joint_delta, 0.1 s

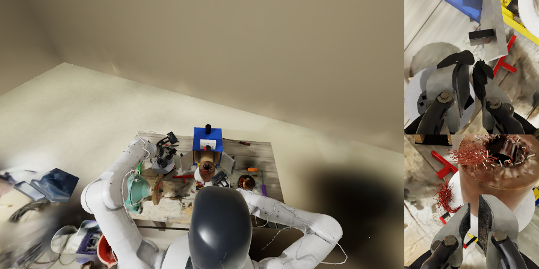R joints 16 -34 -17 -129 -3 22 11, 429 -8 163, 61 72 -34, 77 -63 5, 7. L joints -65 -65 87 -85 -34 -44 -5, 548 232 213, 43 -54 -72, -79 -62 -1, 0. Camera -42 31 1106, 65 4 -76, 9 -100 2

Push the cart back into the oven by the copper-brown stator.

R464474497481495578453499 L500503496499501501498500
